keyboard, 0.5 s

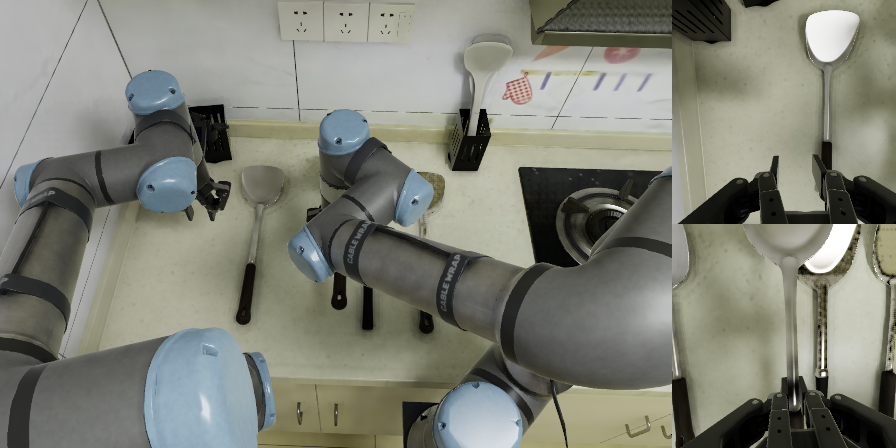R 13 892 524, 0 100 0, 100 0 -4, 14. L -252 830 539, 0 100 1, 100 0 -4, 38. Camera 994, 0 85 53, 100 0 0

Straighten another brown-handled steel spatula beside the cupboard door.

R> a22 f52 w3 x14 L> a1
